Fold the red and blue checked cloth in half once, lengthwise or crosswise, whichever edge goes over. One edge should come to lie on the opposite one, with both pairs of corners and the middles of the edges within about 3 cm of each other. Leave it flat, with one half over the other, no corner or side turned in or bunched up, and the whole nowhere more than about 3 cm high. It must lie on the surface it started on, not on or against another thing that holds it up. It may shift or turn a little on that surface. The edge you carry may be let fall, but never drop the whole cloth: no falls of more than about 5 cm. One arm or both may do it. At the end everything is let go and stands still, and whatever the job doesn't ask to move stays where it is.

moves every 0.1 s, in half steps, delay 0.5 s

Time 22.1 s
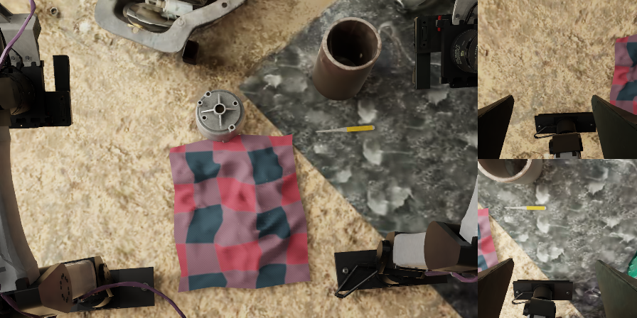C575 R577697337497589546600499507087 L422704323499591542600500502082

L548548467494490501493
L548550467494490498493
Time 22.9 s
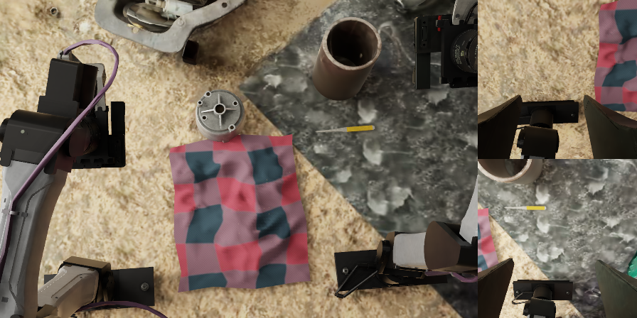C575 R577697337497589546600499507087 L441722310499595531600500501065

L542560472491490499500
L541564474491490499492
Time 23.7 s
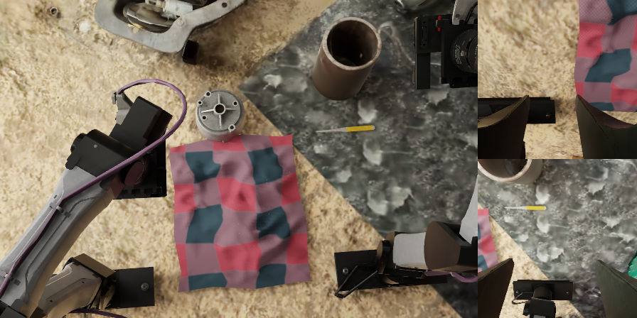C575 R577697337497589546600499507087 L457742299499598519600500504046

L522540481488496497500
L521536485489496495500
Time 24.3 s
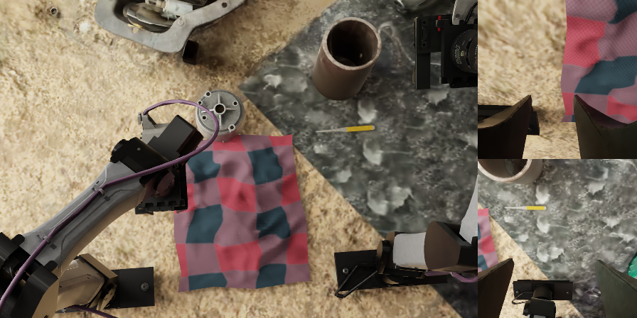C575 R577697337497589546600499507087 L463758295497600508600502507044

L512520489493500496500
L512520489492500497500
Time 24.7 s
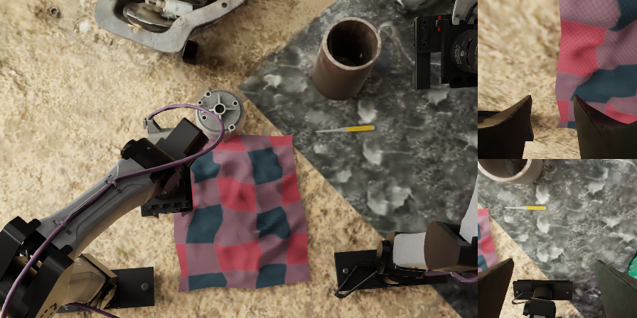C575 R577697337497589546600499507087 L465764294497600504600503509044

L509512489
L508508491
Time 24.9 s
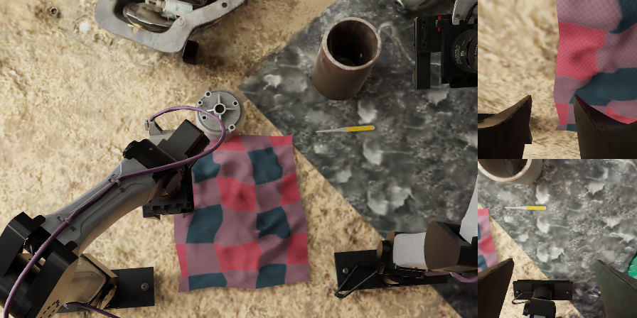C575 R577697337497589546600499507087 L465766294497600503600502509044

L507506493
L507504493
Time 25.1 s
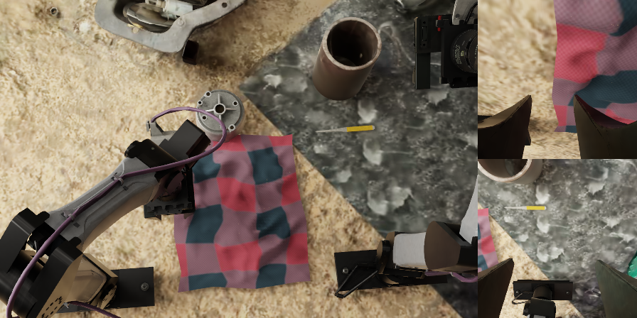C575 R577697337497589546600499507087 L466767293498600502600502509044

L507504493
L507504493
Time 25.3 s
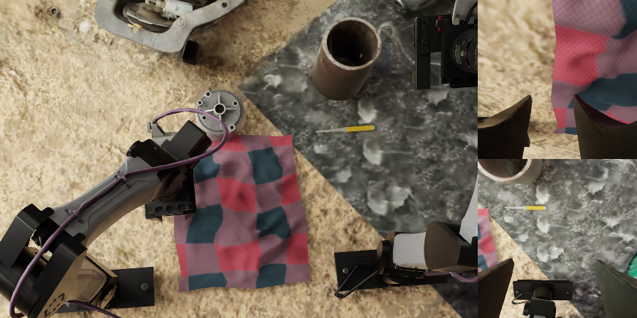C575 R577697337497589546600499507087 L466768293497600501600503509044

L506504494
L505502496
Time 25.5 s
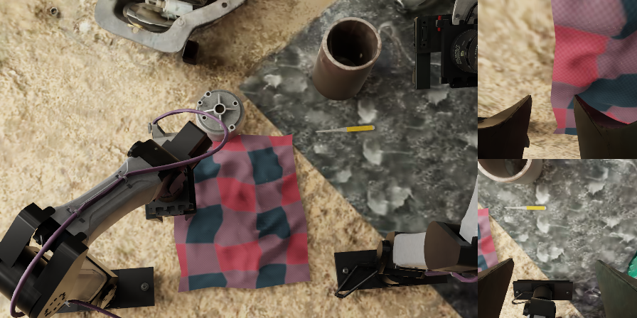C575 R577697337497589546600499507087 L466769293497600501600503509044

hold
hold
hold
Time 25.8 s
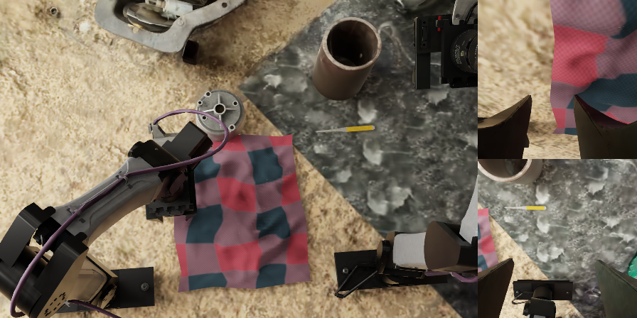C575 R577697337497589546600499507087 L466769293498600500600502509044

hold
L500510500
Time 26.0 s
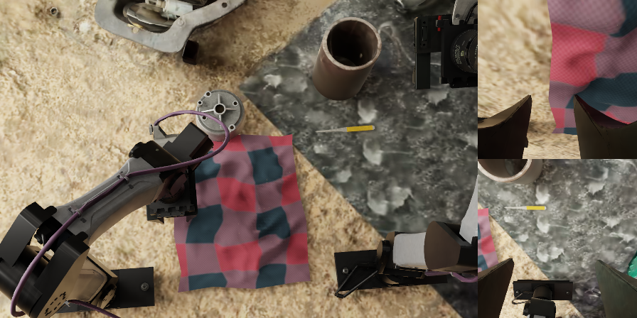C575 R577697337497589546600499507087 L467769292498600500600502509044

L501522498
L499520497
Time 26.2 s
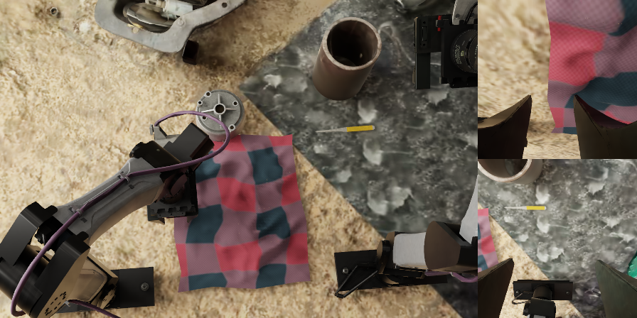C575 R577697337497589546600499507087 L467769292498600500600502509044

L498512496
L496506495497500501460
L496506495497500501460
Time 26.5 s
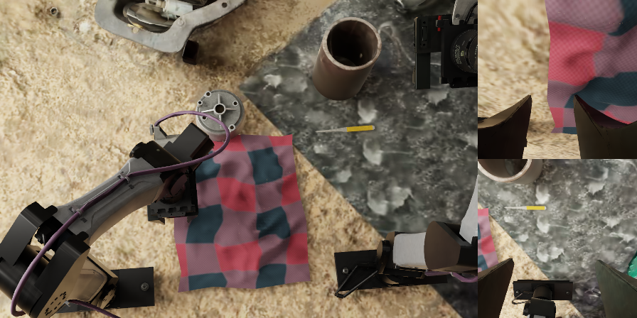C575 R577697337497589546600499507087 L467769292499600500600501509044

L489506495499500504476
L497504498499498502492
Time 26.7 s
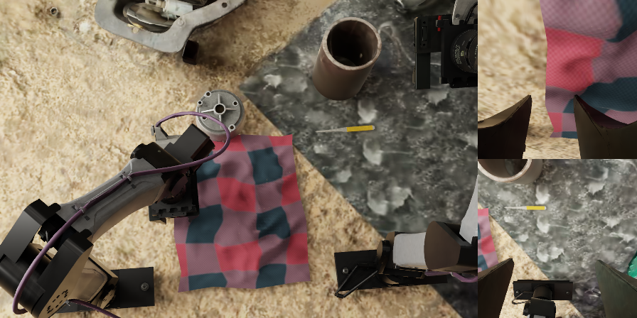C575 R577697337497589546600499507087 L468771292499600500600501509044

L497502498499498502492
L498502499499498502492
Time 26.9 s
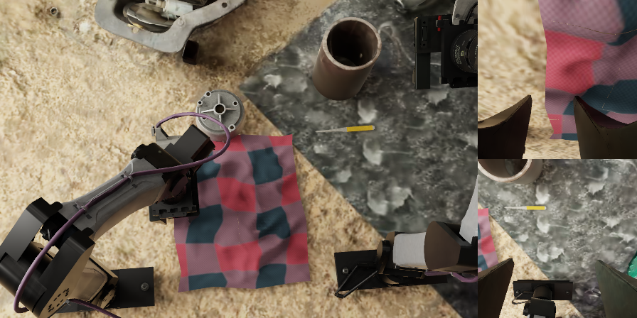C575 R577697337497589546600499507087 L468771292500600500600500509034

L500474500
L503446499
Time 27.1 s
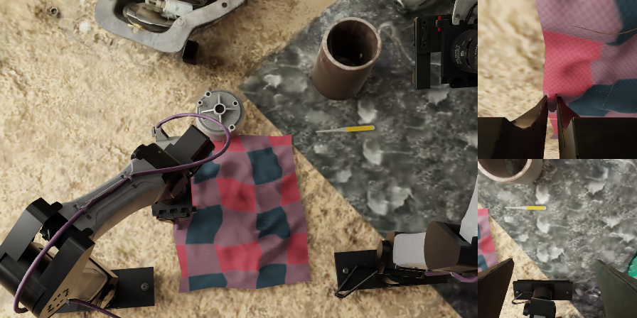C575 R577697337497589546600499507087 L468772292499600500600501508009

L522412507
L548388522510502492492
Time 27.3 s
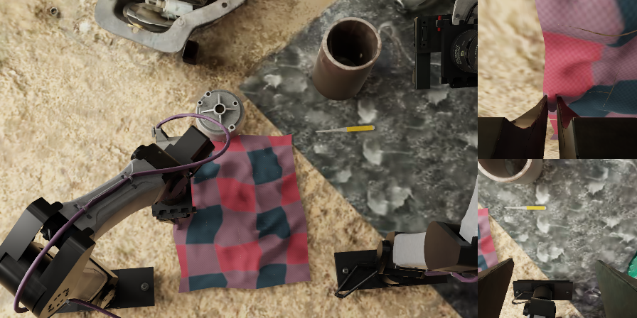C575 R577697337497589546600499507087 L468772292499600500600501508009

L576380533515502488492
L587384531515500488492
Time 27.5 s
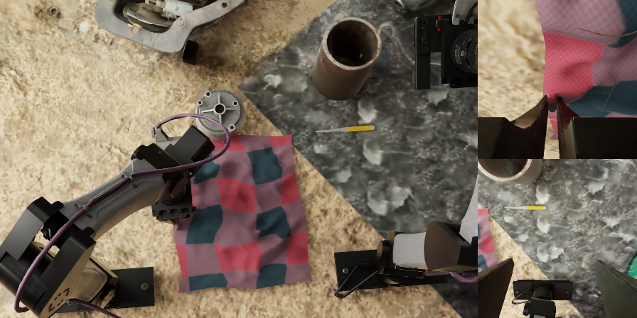C575 R577697337497589546600499507087 L468772292499600499600501509009

L599400528511498490493
L607416526507496493493
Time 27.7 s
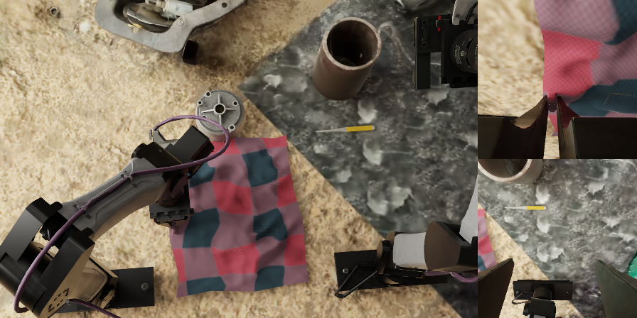C575 R577697337497589546600499507087 L466769289495600494599505510009

L576444519506496494493
L543464514506496494493
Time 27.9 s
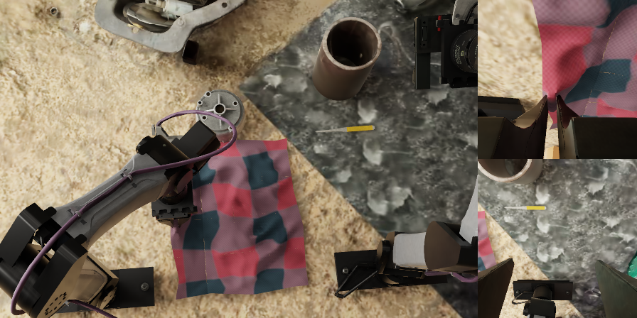C575 R577697337497589546600499507087 L469761290495600495599506509009

L516474508503496495493
L512478508503500495493
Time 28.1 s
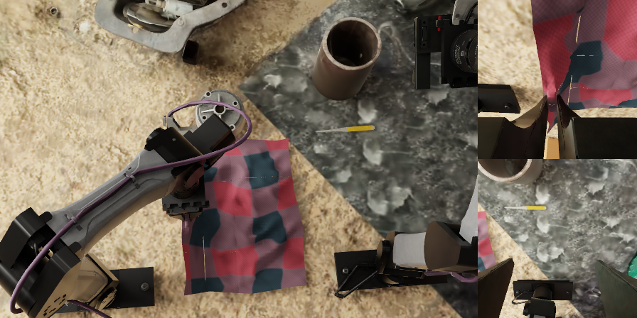C575 R577697337497589546600499507087 L476753291497600497600503508009

L512478508503500495493
L511478509504502493493
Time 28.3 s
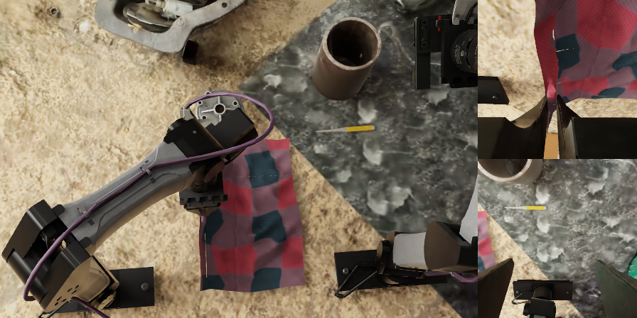C575 R577697337497589546600499507087 L484748293497600498600503508009

L509482508503502495493
L505488503
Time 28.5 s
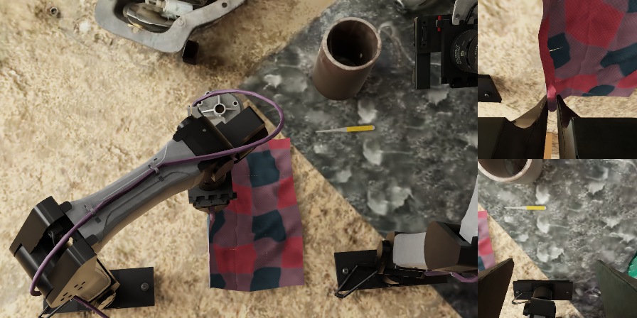C575 R577697337497589546600499507087 L486747293497600498600503509009

L502492501
L500496500
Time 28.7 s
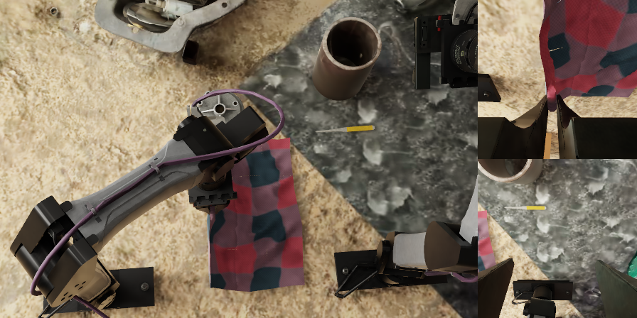C575 R577697337497589546600499507087 L486747293497600498599503510009

hold
hold
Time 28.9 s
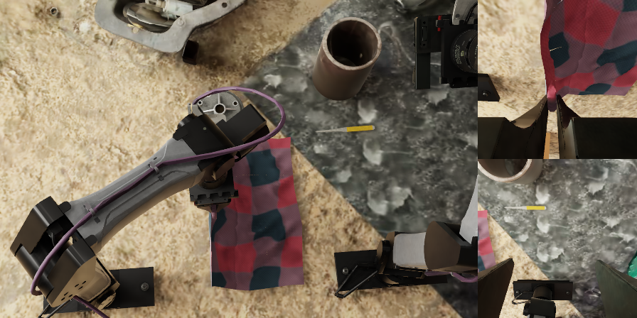C575 R577697337497589546600499507087 L487745294498600499600502510009

L531492501
L558488502
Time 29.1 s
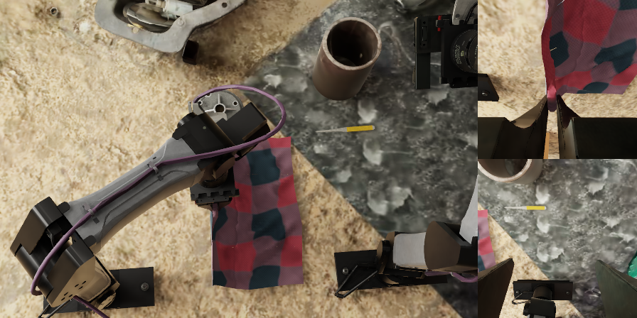C575 R577697337497589546600499507087 L487745294499600499600501510009

L583490501
L556502498
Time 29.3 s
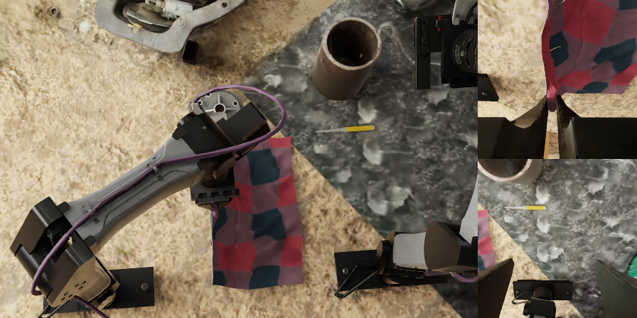C575 R577697337497589546600499507087 L487744294499600499600501510009

L557514497499494502493
L564520494499492502492
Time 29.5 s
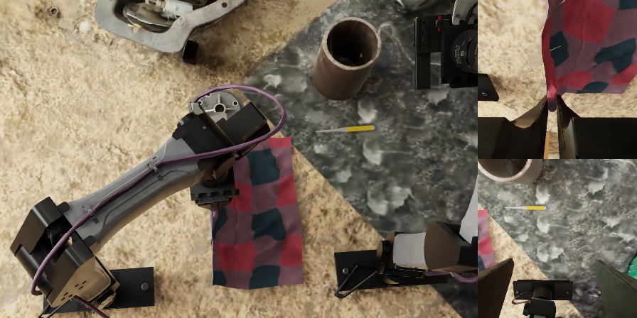C575 R577697337497589546600499507087 L488744294499600499600501509009

L579528492498494503493
L556526491498494503493
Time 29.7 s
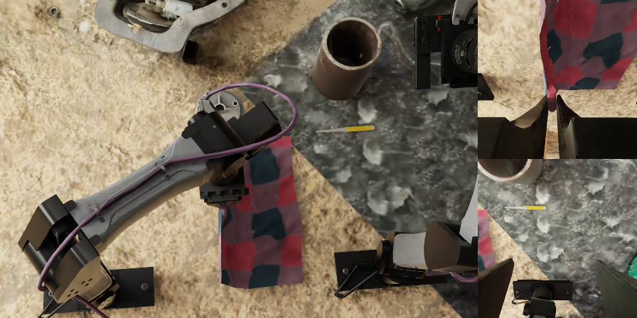C575 R577697337497589546600499507087 L493742294500600501600500507009

L552538493498494503493
L555548493498494503493
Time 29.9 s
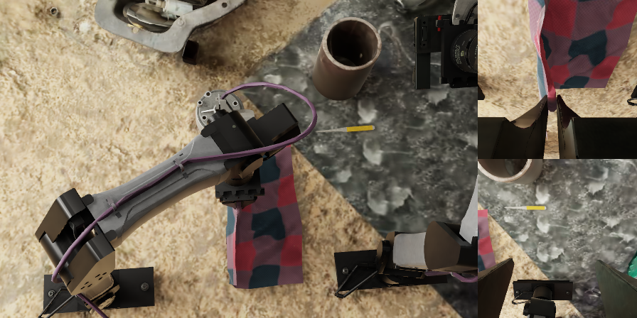C575 R577697337497589546600499507087 L499742294500600501600499506009

L566560490498494503492
L566570493498494503492
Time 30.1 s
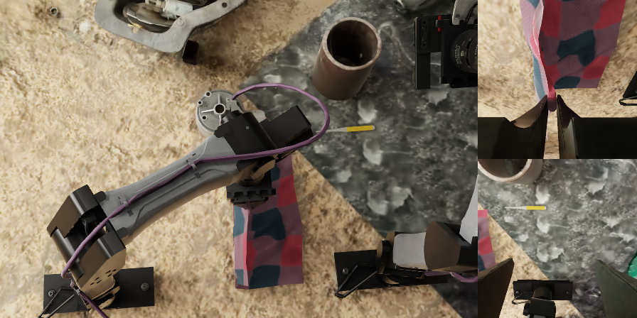C575 R577697337497589546600499507087 L504742294501600501600499506009

L562572497499494502493
L542556498500494500492
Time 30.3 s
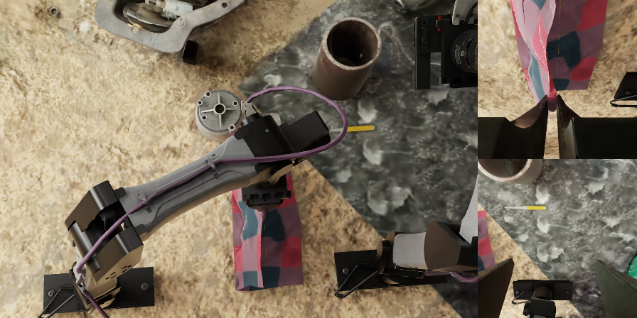C575 R577697337497589546600499507087 L509744293501600501600499506009

L532554499
L526558500
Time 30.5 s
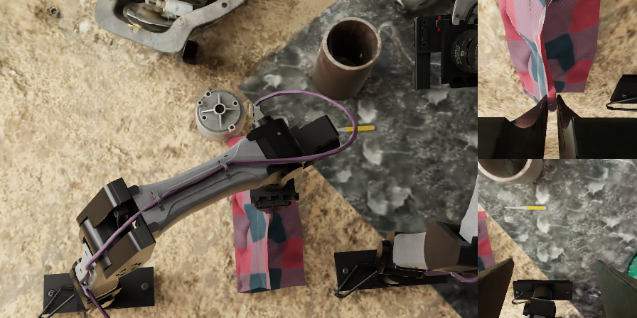C575 R577697337497589546600499507087 L514747293499600500600501506009

L522560500
L511556498498496506493
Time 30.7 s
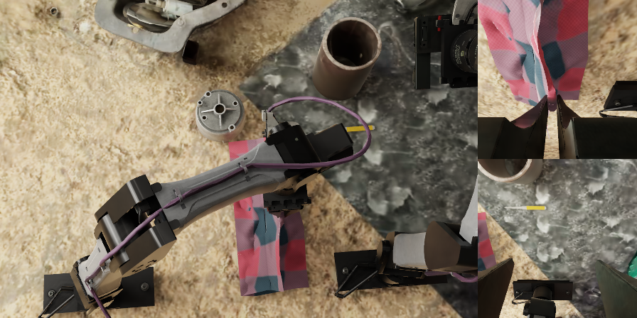C575 R577697337497589546600499507087 L519752292499600500600501507009

L502544497500496507527
L499540497500498507527
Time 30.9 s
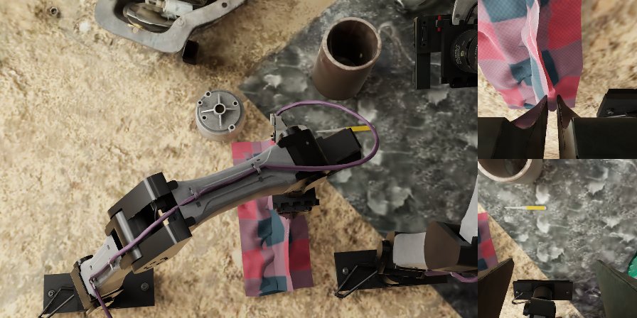C575 R577697337497589546600499507087 L522756292500600500600500507009

L497534498500498507521
L496526499500498507500
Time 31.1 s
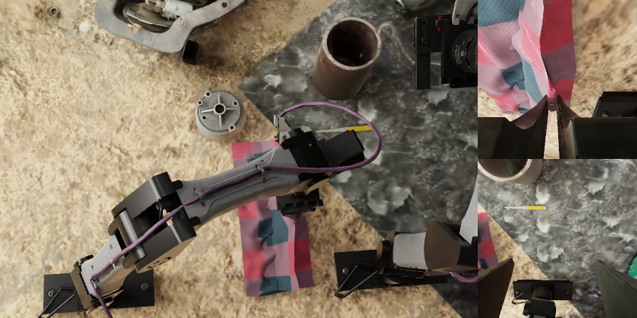C575 R577697337497589546600499507087 L525758292501600500600499508009

L496524499499498504500
L497524501
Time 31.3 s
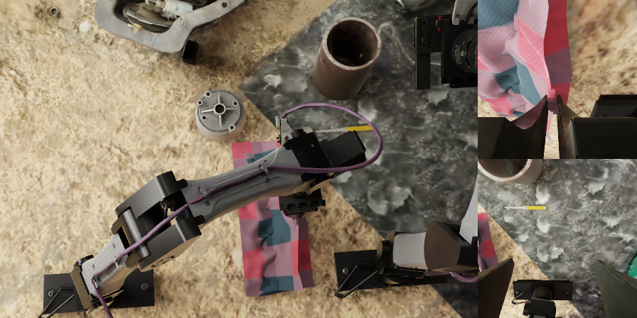C575 R577697337497589546600499507087 L526760292502600500600498508011

L489484502503498499515
L479446503507498497515
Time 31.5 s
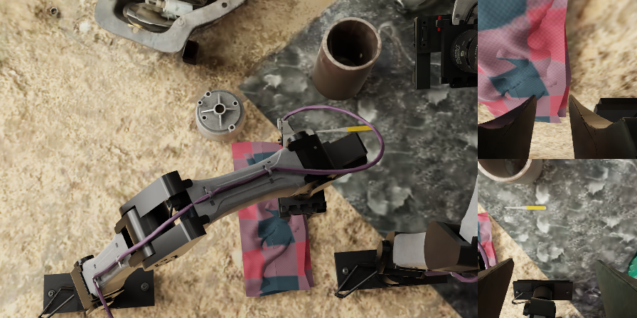C575 R577697337497589546600499507087 L526762292501600499600499508034

L459412512510498492526
L442382520511498486518
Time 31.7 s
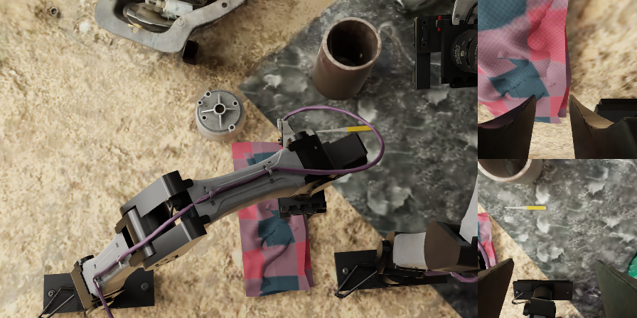C575 R577697337497589546600499507087 L526762292501600499600499508035

L423374526514500483525
L407386537513500484516
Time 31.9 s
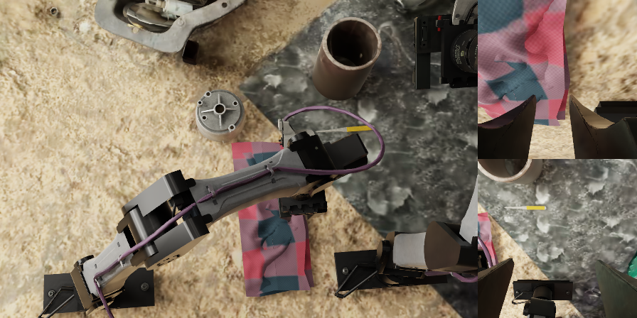C575 R577697337497589546600499507087 L527763292501600499600499508038

L394404538511500490514
L391414536510502492506
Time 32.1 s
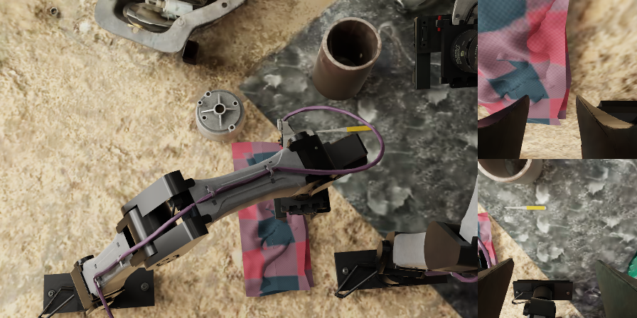C575 R577697337497589546600499507087 L526761292501600500600499508053

L389418535510504492500
L388418532511506490500
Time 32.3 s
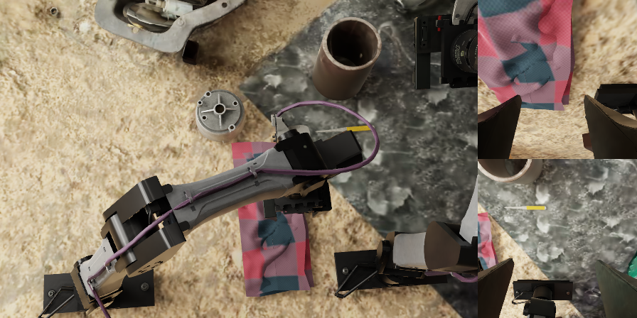C575 R577697337497589546600499507087 L523751292506600502599494509070

L420444520507506493500
L455472504502508497500
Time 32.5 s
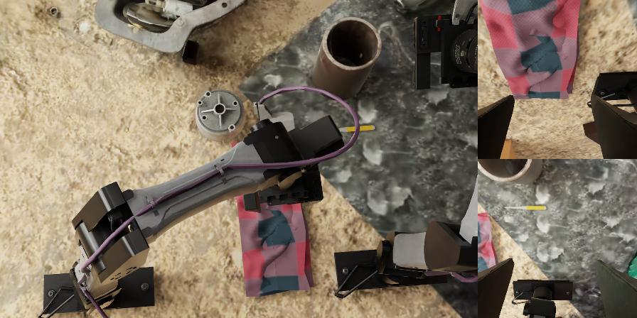C575 R577697337497589546600499507087 L516742295510599506599489510083

L478496493497508501500
L483502494497506501500
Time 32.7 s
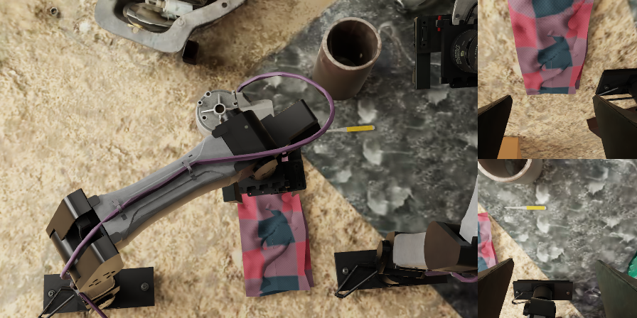C575 R577697337497589546600499507087 L508735298513599508598486511086

L484502495
L484502495
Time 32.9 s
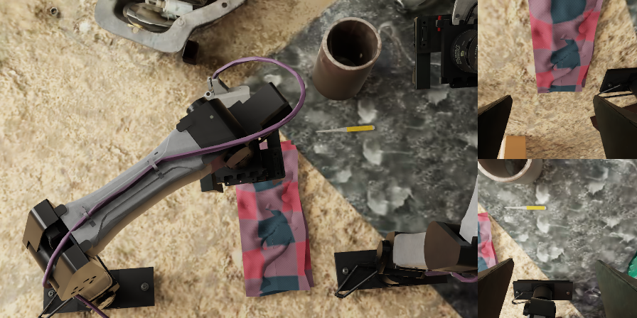C575 R577697337497589546600499507087 L500728302515598512598484511086

L488496497
L493494496
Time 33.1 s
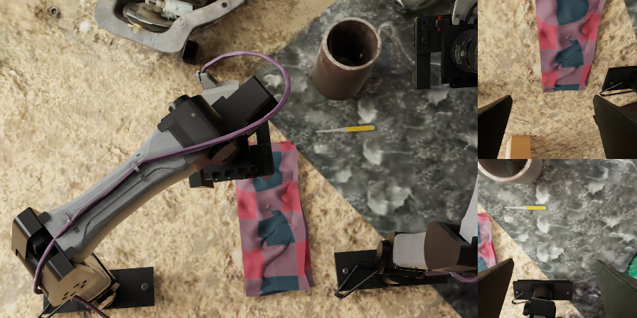C575 R577697337497589546600499507087 L498726302516598513598483509086

L495494497
L498496496
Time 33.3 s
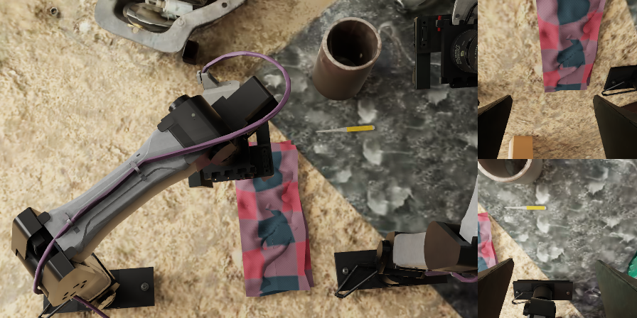C575 R577697337497589546600499507087 L497726302515598513598483508086

L498500499
hold
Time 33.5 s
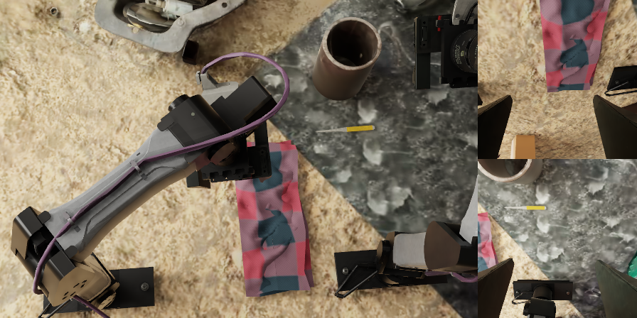C575 R577697337497589546600499507087 L496727302515598512598484508086

hold
hold
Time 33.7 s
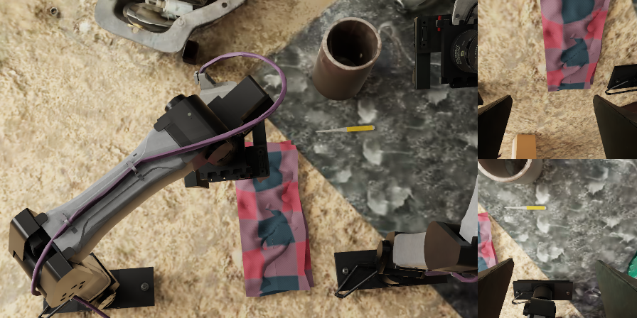C575 R577697337497589546600499507087 L496726302516598512598483507086

hold
hold
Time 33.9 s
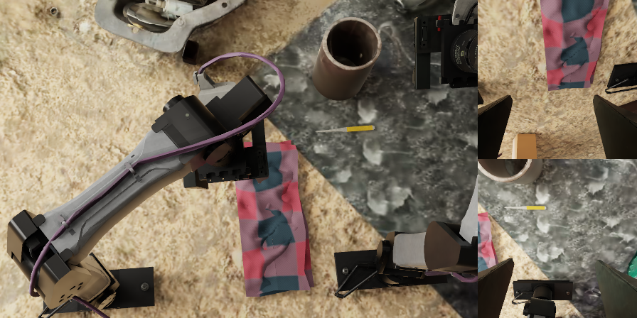C575 R577697337497589546600499507087 L496726302516598512598483507086

hold
hold
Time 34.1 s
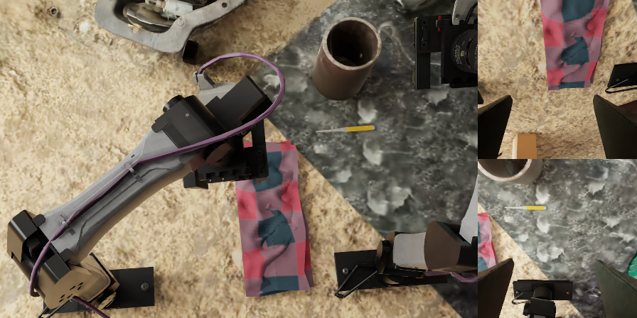C575 R577697337497589546600499507087 L496726302516598512598483507086

hold
hold
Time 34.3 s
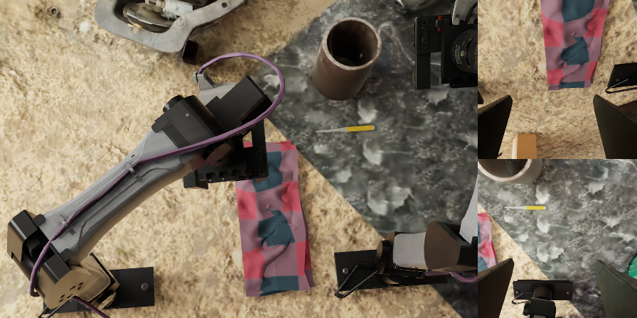C575 R577697337497589546600499507087 L496726302516598512598483507086

hold
hold
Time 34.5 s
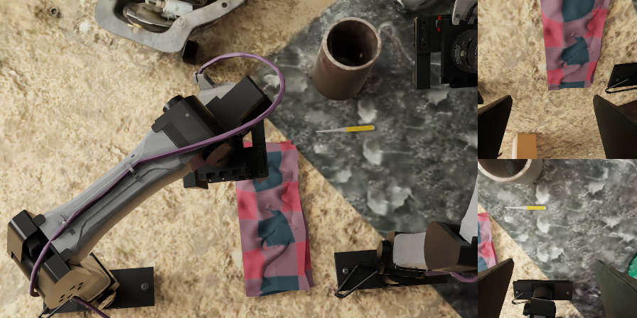C575 R577697337497589546600499507087 L496726302516598512598483507086

hold
